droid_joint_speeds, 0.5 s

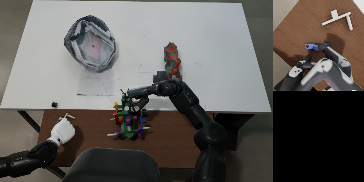R joints -72 -24 56 39 24 -15 54, 452 17 175, -79 57 -23, 57 82 3, 19, tips -74 91 151, -80 134 160, -83 101 130, -110 121 131, -96 103 84. L joints -42 67 -68 -39 67 25 -48, 376 288 73, 2 13 -99, 75 -66 -7, 27, tips 65 98 154, 69 146 160, 74 111 130, 101 133 132, 88 112 84. Camera 28 -40 1102, 49 2 -87, 5 -100 1

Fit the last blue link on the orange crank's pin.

[0.00, 0.00, 0.00, 0.00, 0.00, 0.00, 0.00, 1.00, 0.000, 0.000, 0.000, 0.000, 0.000, 0.000, 0.000, 0.000, 0.000, 0.000, 0.000, 0.000, 0.000, 0.000, 0.000, 0.30, -0.16, 0.21, 0.01, 0.43, -0.07, -0.24, 0.70, 0.000, 0.000, 0.000, 0.000, 0.000, 0.000, 0.000, 0.000, 0.000, 0.000, 0.000, 0.000, 0.000, 0.000, 0.000]
